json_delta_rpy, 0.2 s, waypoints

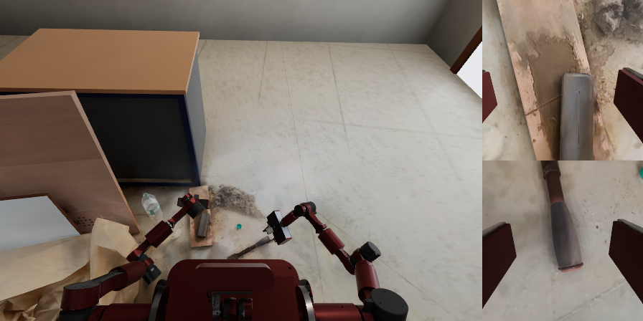R 466 -184 112, -8 45 -89, 95 31 8, 61. L 624 211 161, 38 -4 -92, -8 -100 2, 76. Camera -80 -3 1425, 64 -2 -77, -1 -100 2

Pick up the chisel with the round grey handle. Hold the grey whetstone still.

{"right": {"position": {"x": 7.2, "y": 6.0, "z": -3.4}, "rotation": {"roll": -2.5, "pitch": 2.4, "yaw": 7.0}}, "left": {"position": {"x": 3.5, "y": -25.3, "z": -14.0}, "rotation": {"roll": 0.2, "pitch": 1.4, "yaw": -0.9}, "grip": 0.82}}
